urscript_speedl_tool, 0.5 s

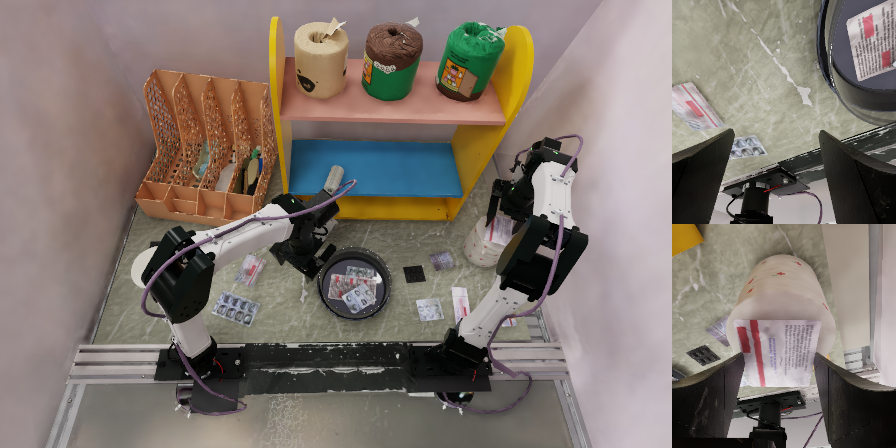R 473 804 502, 5 99 15, 94 1 -33, 65. L -63 854 387, 6 99 11, 82 2 -58, 80. Camera 944, 4 85 52, 100 -4 0

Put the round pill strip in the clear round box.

speedl(in_tool([-0.062, -0.065, -0.042, -0.03, 0.00, 0.18]), a=5) # right
rq_move(102) # right
speedl(in_tool([-0.037, -0.095, 0.028, 0.04, 0.00, -0.23]), a=5) # left
rq_move(27) # left
